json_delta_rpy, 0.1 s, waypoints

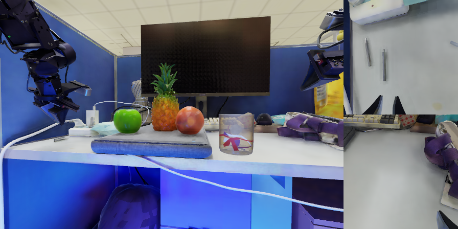R 278 -323 149, 90 0 -43, 0 -100 0, 87. L 432 316 70, 56 17 -81, -21 -92 -33, 13. Camera -30 -18 99, 100 1 -2, 1 -100 0

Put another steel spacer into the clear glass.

{"right": {"position": {"x": 0.6, "y": 0.0, "z": 0.6}, "rotation": {"roll": -0.2, "pitch": 0.0, "yaw": 0.0}, "grip": 1.00}, "left": {"position": {"x": 4.5, "y": 8.4, "z": -1.5}, "rotation": {"roll": -2.1, "pitch": -1.4, "yaw": 5.5}}}
